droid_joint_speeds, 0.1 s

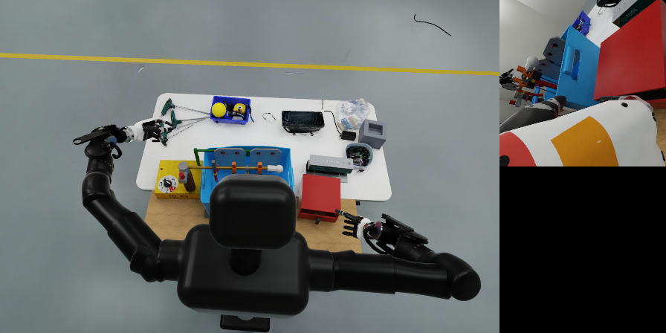R joints 49 -96 -4 122 26 -18 -14, 275 -336 204, 75 61 -27, 12 -51 -85, 37, tips -41 124 186, -43 180 203, -47 126 145, -65 132 133, -87 137 128. L joints -75 48 5 -35 -10 -46 17, 532 320 336, 26 -97 0, 82 22 -53, 31, tips 36 105 197, 39 171 208, 41 119 149, 61 124 139, 84 127 136. Camera -169 -10 1284, 50 2 -87, 6 -100 2

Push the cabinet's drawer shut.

[0.01, 0.00, 0.01, 0.01, 0.00, -0.02, -0.02, 0.54, 0.000, 0.000, 0.000, 0.000, 0.000, 0.000, 0.000, 0.000, 0.000, 0.000, 0.000, 0.000, 0.000, 0.000, 0.000, 0.00, 0.00, 0.00, 0.00, 0.00, 0.00, 0.00, 0.64, 0.000, 0.000, 0.000, 0.000, 0.000, 0.000, 0.000, 0.000, 0.000, 0.000, 0.000, 0.000, 0.000, 0.000, 0.000]
